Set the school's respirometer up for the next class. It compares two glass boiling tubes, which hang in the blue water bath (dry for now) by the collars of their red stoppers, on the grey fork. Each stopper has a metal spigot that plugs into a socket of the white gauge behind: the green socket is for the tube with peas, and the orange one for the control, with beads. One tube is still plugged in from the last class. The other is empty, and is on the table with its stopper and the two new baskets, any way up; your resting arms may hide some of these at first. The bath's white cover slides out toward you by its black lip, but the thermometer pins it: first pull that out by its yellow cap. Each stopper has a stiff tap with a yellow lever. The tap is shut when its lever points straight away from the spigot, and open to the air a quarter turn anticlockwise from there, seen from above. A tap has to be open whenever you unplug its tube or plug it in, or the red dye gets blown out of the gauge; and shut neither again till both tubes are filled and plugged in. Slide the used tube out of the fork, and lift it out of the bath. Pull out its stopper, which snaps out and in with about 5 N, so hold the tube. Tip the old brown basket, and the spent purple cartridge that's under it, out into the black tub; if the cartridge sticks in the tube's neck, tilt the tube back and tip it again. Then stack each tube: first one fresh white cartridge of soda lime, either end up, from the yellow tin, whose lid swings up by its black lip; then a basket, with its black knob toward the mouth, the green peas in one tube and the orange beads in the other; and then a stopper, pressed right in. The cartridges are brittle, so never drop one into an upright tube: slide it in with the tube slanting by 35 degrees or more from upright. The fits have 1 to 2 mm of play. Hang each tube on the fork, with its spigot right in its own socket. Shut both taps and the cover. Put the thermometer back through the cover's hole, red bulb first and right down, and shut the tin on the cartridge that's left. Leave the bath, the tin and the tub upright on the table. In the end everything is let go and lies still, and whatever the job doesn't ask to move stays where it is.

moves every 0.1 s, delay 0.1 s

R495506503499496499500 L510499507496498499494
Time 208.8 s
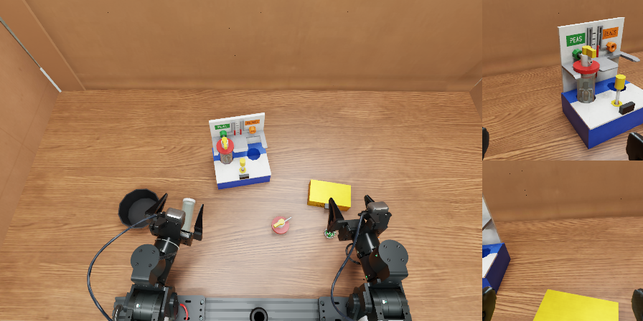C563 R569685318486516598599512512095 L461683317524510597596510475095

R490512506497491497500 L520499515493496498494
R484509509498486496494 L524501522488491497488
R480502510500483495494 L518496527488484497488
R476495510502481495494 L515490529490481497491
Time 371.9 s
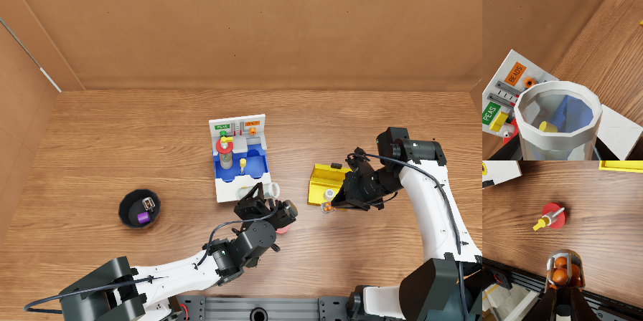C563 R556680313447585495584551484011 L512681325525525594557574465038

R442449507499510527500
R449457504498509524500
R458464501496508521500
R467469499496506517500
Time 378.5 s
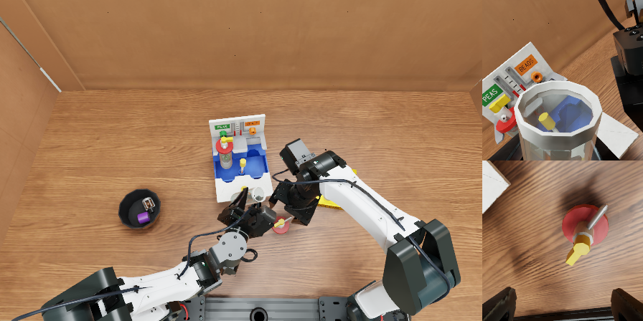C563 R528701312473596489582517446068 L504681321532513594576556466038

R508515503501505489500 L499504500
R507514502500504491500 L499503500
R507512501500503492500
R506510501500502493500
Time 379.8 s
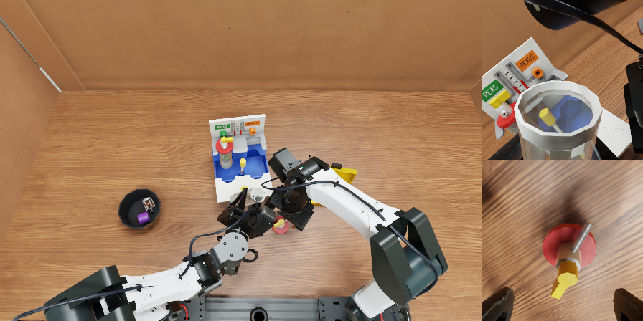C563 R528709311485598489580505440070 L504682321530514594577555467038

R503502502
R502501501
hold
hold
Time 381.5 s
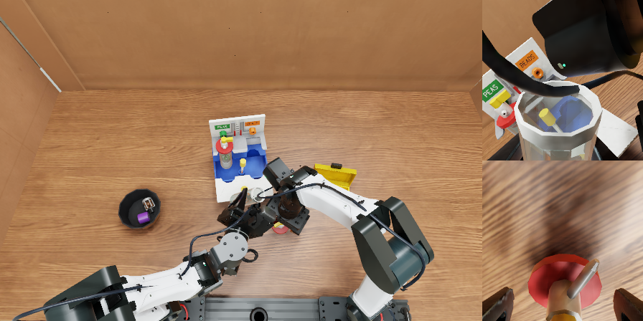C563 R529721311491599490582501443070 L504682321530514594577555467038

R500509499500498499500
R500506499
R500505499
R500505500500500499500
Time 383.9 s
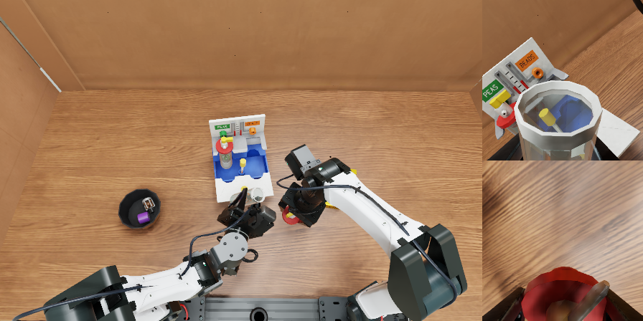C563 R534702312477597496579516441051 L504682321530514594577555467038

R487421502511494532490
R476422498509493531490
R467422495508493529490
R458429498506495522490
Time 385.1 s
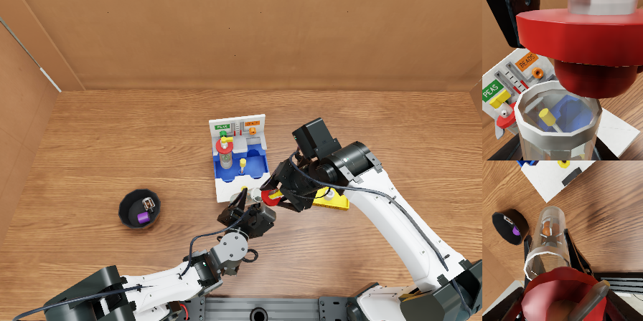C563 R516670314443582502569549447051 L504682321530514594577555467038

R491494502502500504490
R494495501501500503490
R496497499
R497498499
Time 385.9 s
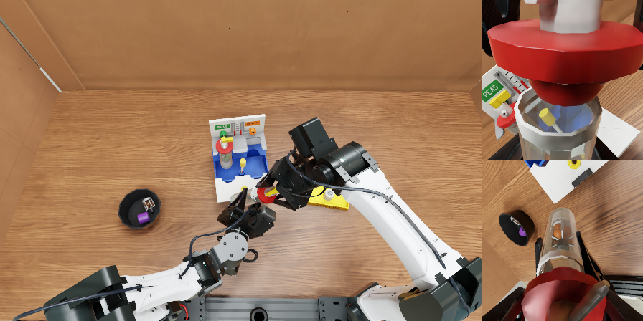C563 R514670315441581504567552447051 L504682321530514594577555467038

R498497498
R498497498
R498497499
R499497498
R499497499
R499497499
R499497499
R499497499
R499497499
R499498499
R500498500
hold
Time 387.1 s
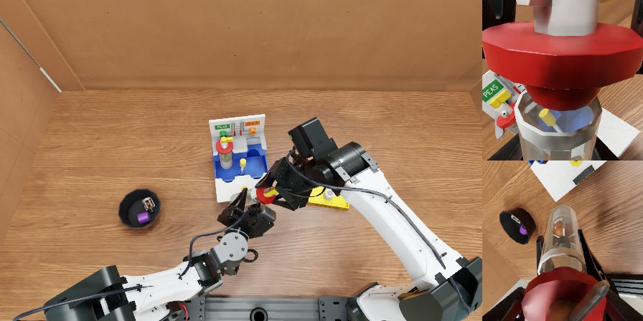C563 R513670315440580503567552447051 L504682321530514594577555467038

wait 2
R499500500
R498502501
R497505501
R497508500
R498508499
R498507500
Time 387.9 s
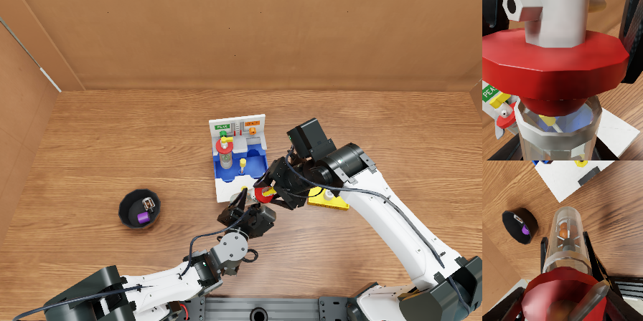C563 R512670315439579504567554448051 L504682321530514594577555467038

R499506500
R499506500
R500506500
R500506500
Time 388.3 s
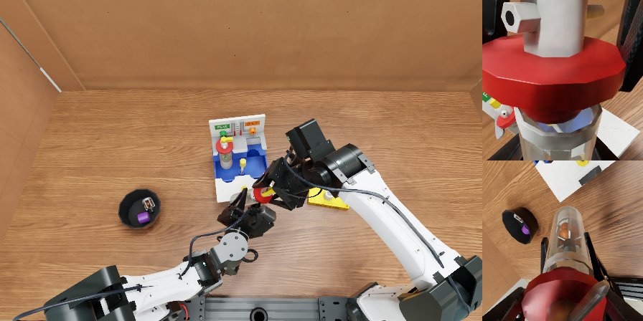C563 R512671315439579504567554449051 L504682321530514594577555467038

R500506500
R500506500
R501505500
R501504501
R501503501
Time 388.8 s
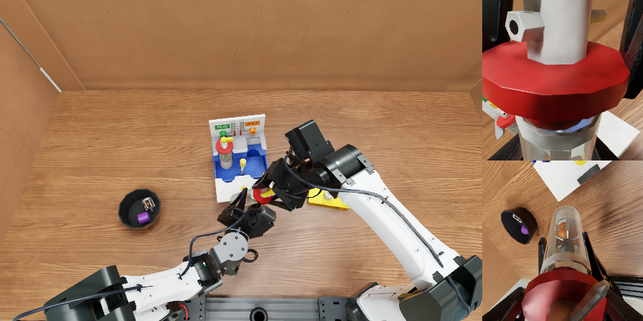C563 R512671315439579504567553448051 L504682321530514594577555467038

R500503501
R500503502
R501503501
R501502501
hold
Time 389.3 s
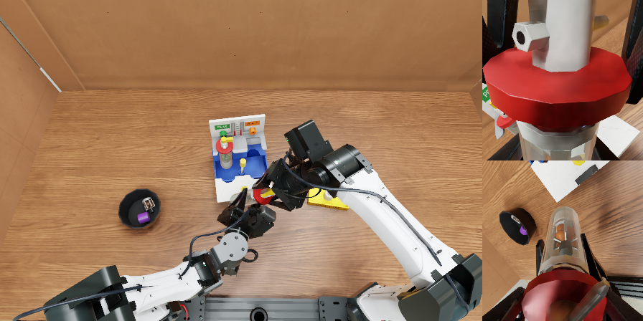C563 R512672315440580503567552447051 L504682321530514594577555467038

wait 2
R498502501
R496505502
R497506501
R497507500
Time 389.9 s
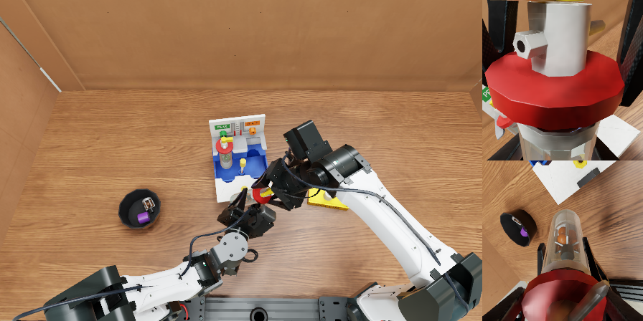C563 R511673316440580504567553448051 L504682321530514594577555467038

R496507501
R495508501
R496507501
R497507500 L502498500
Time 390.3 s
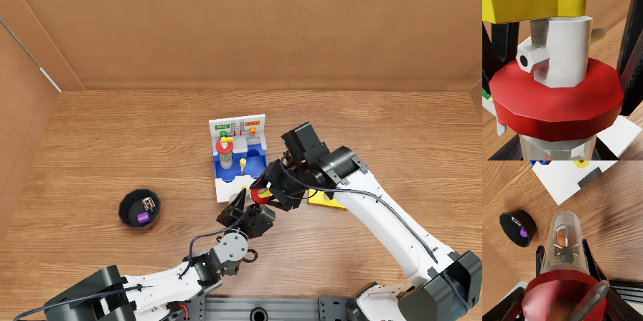C563 R510674316439579504567553448051 L503683322529514595577556468038

R497506500 L502498500
R498506500 L502498500
R498505500 L502498500
R498505500 L502498500
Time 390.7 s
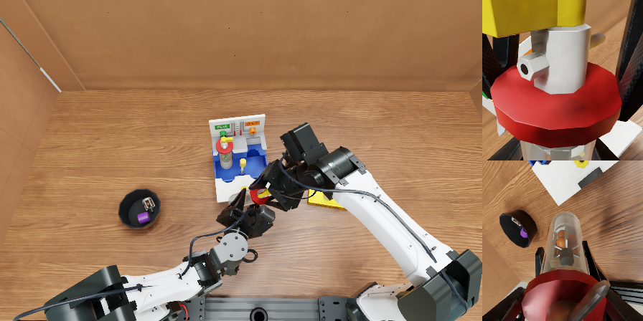C563 R510675316439580504567553448051 L503683322529514595576556468038

R499503500 L501498500
R499502500 L501498500
R499502500 L501498500
R499502500 L501498500
R499502500 L501498500
R499502500 L501498500
R499502500 L501498500
L501498500
L502497500
L502498500
R500501500500499500526 L502498500
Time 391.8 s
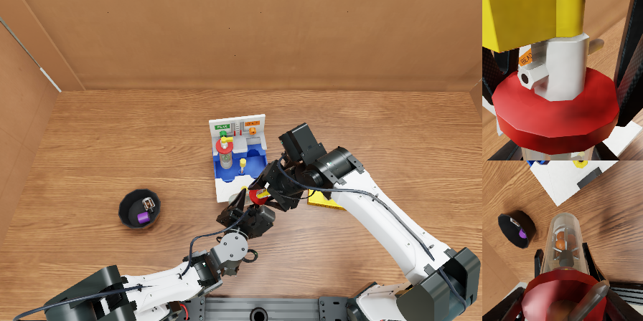C563 R509675316440580504567553448051 L503683322529514595576556468038

R500501500500499500526 L502497500
R501500499500500500515
R502495499 L497499502
R502494500 L496499502
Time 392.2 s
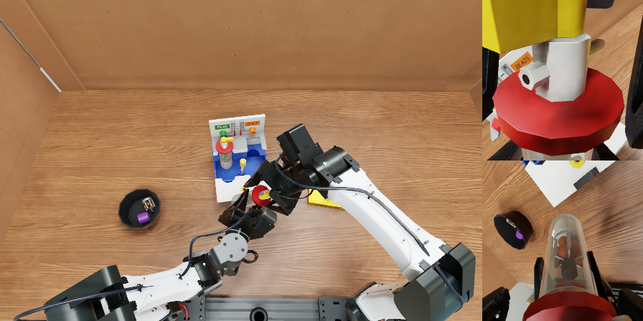C563 R509677316440580502568551447076 L505682321533514593576555465038

R502494500 L496499502
R507480501504500503500 L496499502
R512466503506500505500 L496499502
R511467503506500505500 L497499502
R514460506506501506500 L489498501500498501490
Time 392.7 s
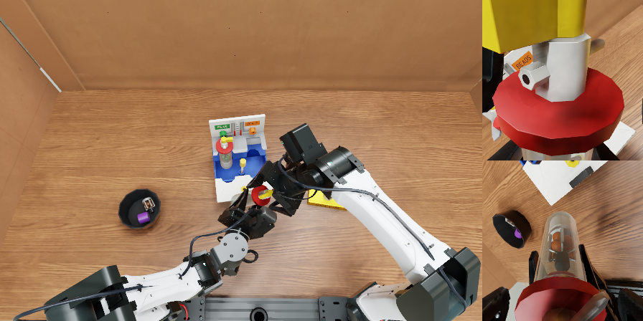C563 R511675315441580503567552447076 L504682321532514594576555466038

R518458503503501505500 L482497500500499503490
R521455507501505506492 L470493500501499501490
R519454510501509508492 L463495499501499501490
R511465508501507508485 L474505496
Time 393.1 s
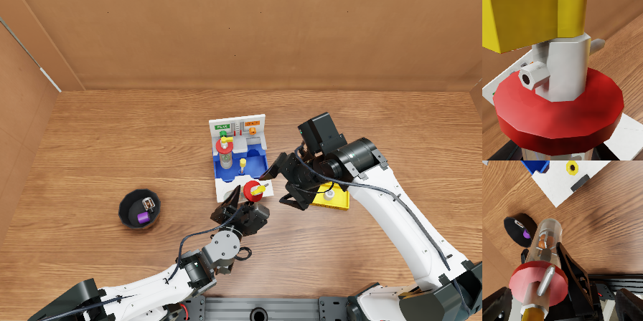C563 R518666317440580506564552443070 L498677322528512595578555470038

R509472508499507507484 L498515506500500505490
R509477508496508506484 L515523515500499507490
R509478510496509506485 L516526518499497509490
R504486509496507505484 L515522515500495509490
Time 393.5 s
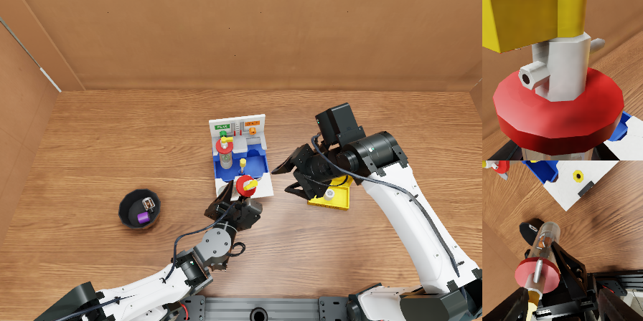C563 R523660319438578510557553437046 L496678325525509596579556474038

R500493507496505505488 L514505512503493505490
R499496505496504504494 L512505510502493505490
R499497505496503503500 L508508507501494505490
R499498506497503503500 L506507505502494504490
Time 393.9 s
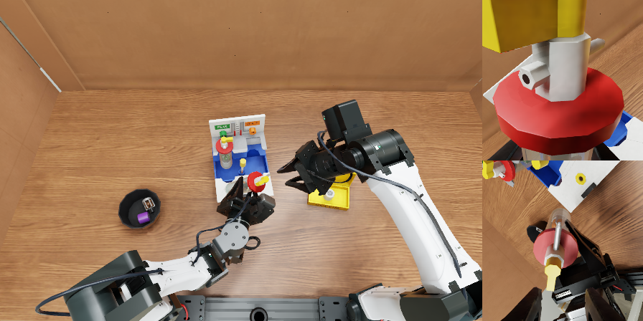C563 R524659320437577512552553433031 L501681329519508598577560480038

R498499506497503503500 L506507504501495504490
R498499505497502503500 L504507502500497504490
R496501504498501502500 L500506499500496503490
R494503503 L498506497501496502490
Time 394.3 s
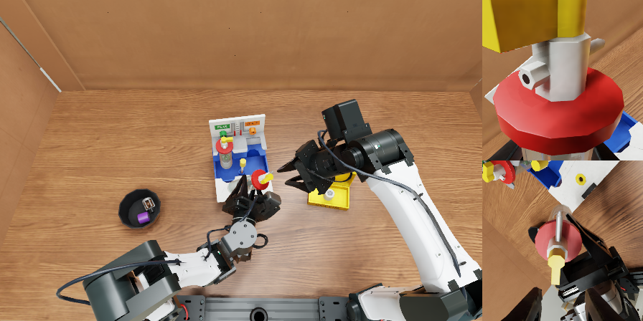C563 R524659321437577512551553432031 L503681331514506599577562485038

R494505502498500501500 L497507496501496502490
R496506501 L497508497500497503490
R496505500 L498509497499499504490
R497504501 L499509498498500503490
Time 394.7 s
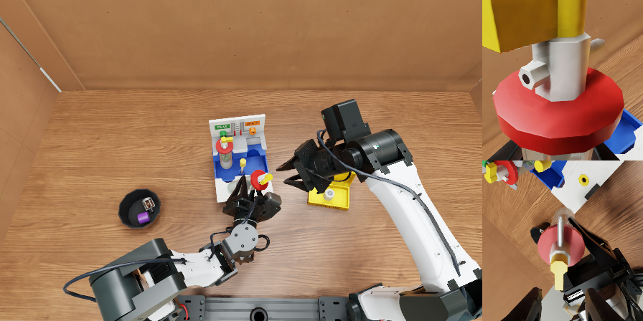C563 R523659321436576513550553432031 L502680330510504599578562490038

R497504501 L500509498498500503490
R497504501 L500508498498501503490
R497504501 L501507498
R498503501 L501507498
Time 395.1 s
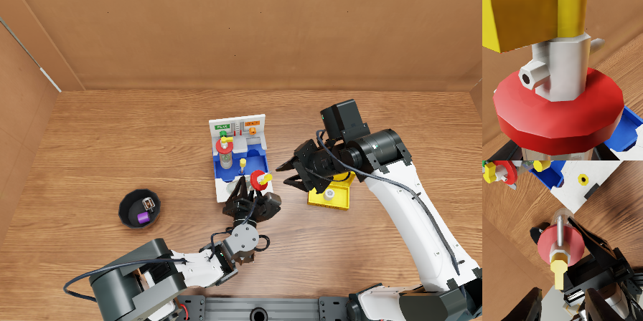C563 R523659322436576512550553431031 L502681330509504600577562490038

R498501501 L500507498
L500506499
L500505499
L499504499
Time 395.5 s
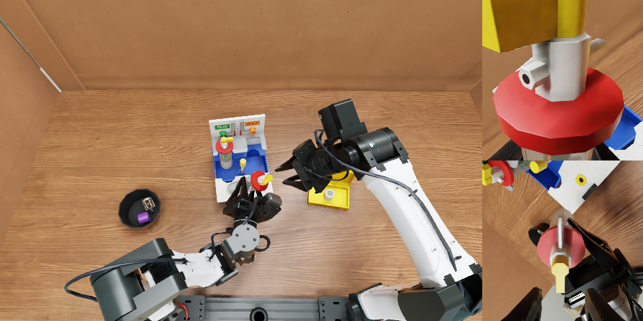C563 R522660322437577511550551430031 L502681330509505599577563490038

L500504499
L499504499
L499503499
hold
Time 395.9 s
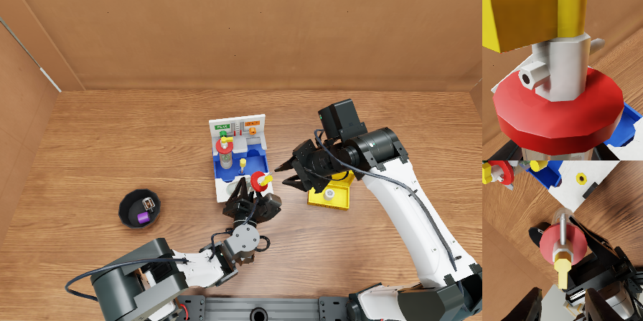C563 R522660322436576511550552430031 L502682330509506599576564489038

hold
hold
R496504501
R493509502
R492515501
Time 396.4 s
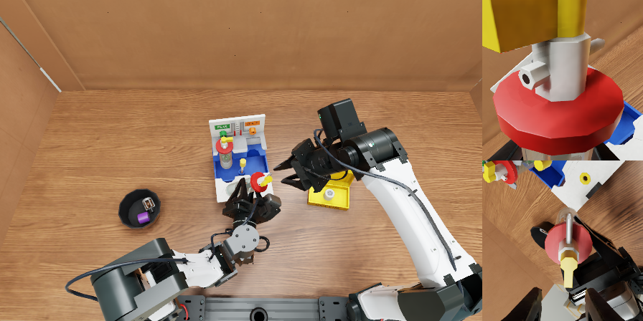C563 R521660323435575512550554432031 L502683330509506599576564489038

R494520499497501497500
R495519499497502497500
R497517500498502497500
R500515500498502496500
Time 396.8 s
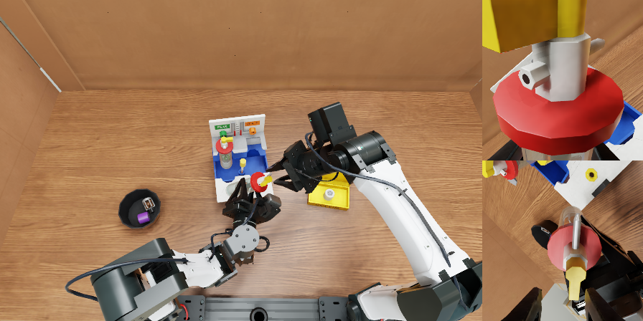C563 R517663323434575511550554432031 L502683330509506599576564489038

R500515501498502496500
R500516502499502496500
R500516501499502496500
R502514500499502496500
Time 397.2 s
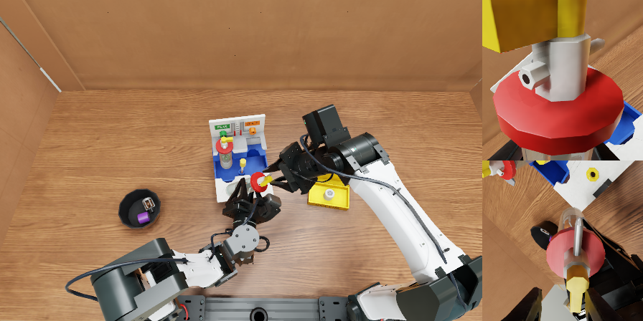C563 R515665323434575511550554432031 L502683330509506599576564489038

R503512500499502497500
R505510501499502497500
R505509500499502497500
R505508500499502497500
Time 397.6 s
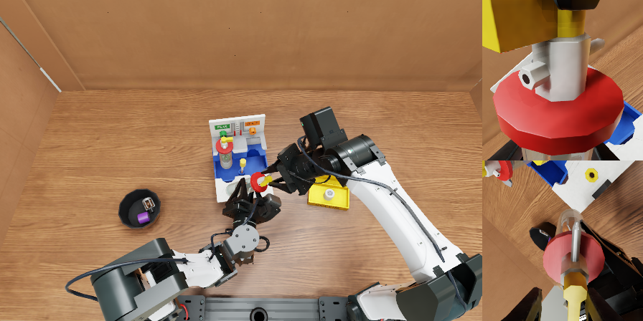C563 R515667323435575511550554432031 L502683330509506599576564489038

R505508500499502497500
R504506501499501497500
R503503501
R503502501
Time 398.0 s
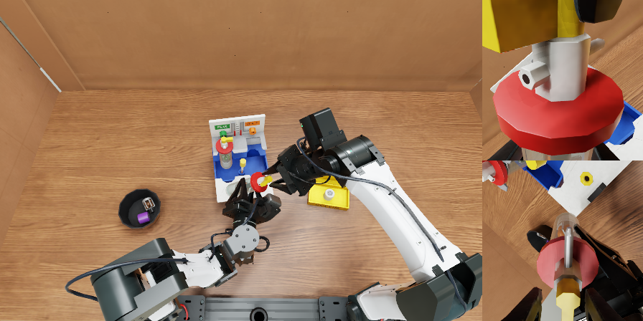C563 R515668323436576511550552431031 L502683330509506599576564489038

R502501500
hold
hold
hold
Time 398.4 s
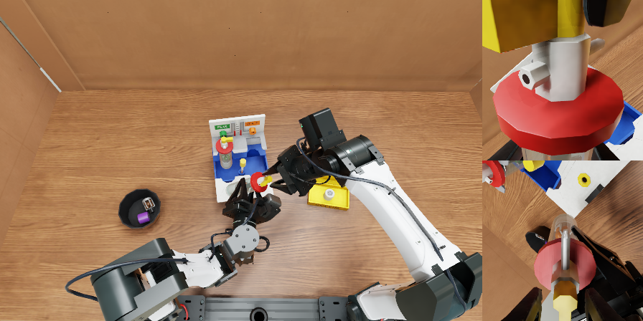C563 R516669323437577510550551430031 L502683330509506599576564489038

hold
hold
R500498500
R500498501
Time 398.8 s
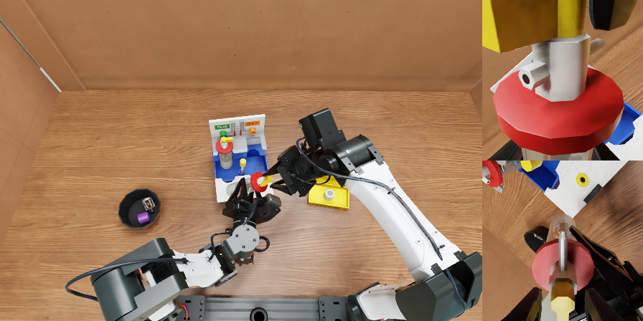C563 R516669323437577510551551430031 L502683330509506599576564489038

R499498501
R499498501501500500494
R500498501501501500494
R500498501501501501488
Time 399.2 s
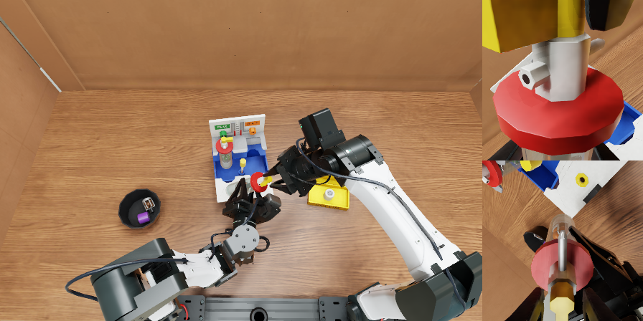C563 R516669323437577510551551431027 L502683330509506599576564489038

R500498501501501501488
R499498500501500501489
R500498500501500501492
R500498500501501501494
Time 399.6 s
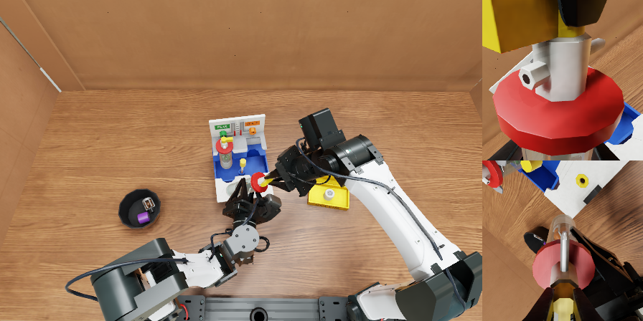C563 R516669323437577510551551431014 L502683330510506599576564488038

R500498500501500500495
R500498500500500500495
R500498500506494500504
R500498500511488499500
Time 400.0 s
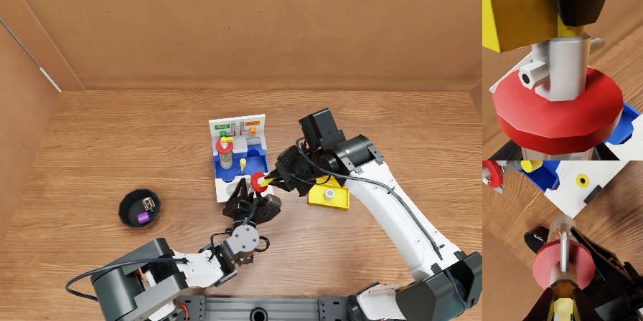C563 R516669323437577510551551431014 L502683330510506599576564488038

R500499500522474497500
R500499500532463495500
R500499499540453494500
R500499499544447493500
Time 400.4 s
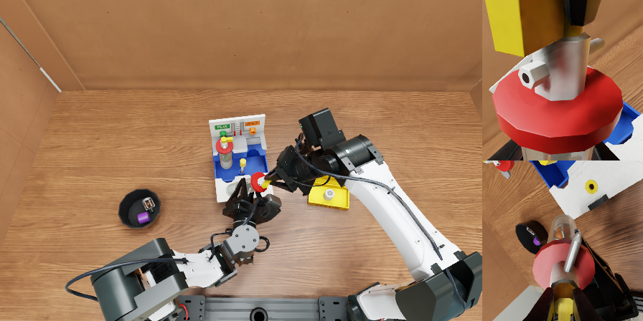C563 R516669323437577510566560455014 L502683330510506599576564488038

R500499499547444492500
R500499500548443492500
R501499500549442492500
R501499500549441492500
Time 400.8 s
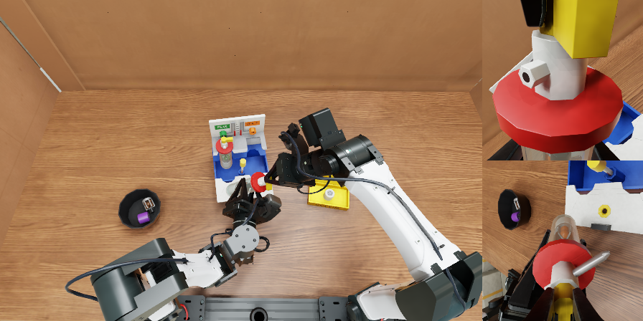C563 R516669324438577510577560521014 L502683330510506599576564488038

R500499499546445493500
R500499499542450493500
R500499499530464495500
R501499499521476497500
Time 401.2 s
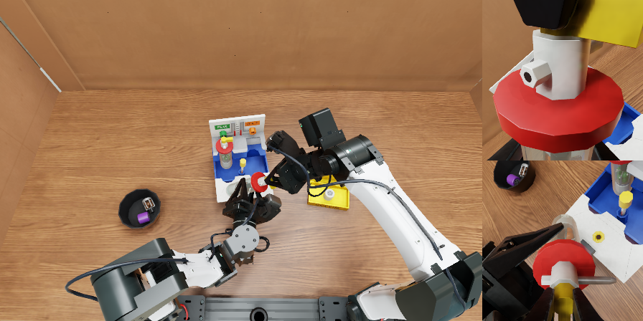C563 R516669325438578510555534577014 L502683330510506599576564489038

R501499500512486498500
R501499499507492499500
R500499499504495499500
R500499499503497500500
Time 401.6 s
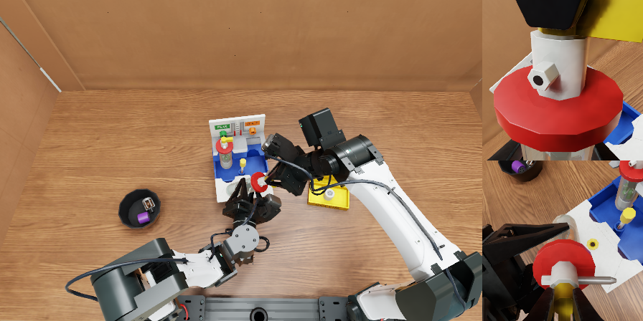C563 R516669325438578510543523587014 L502683330510506599576564489038

hold
hold
hold
hold
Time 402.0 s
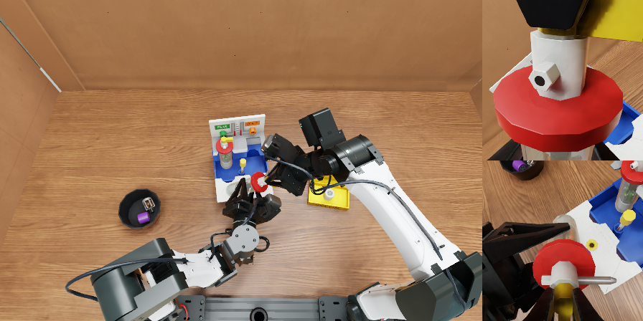C563 R516669325438578510541521589014 L502683330510506599576564489038

R501499499500500500519
R501500499500500500519
R500500499499500500511
R500501498
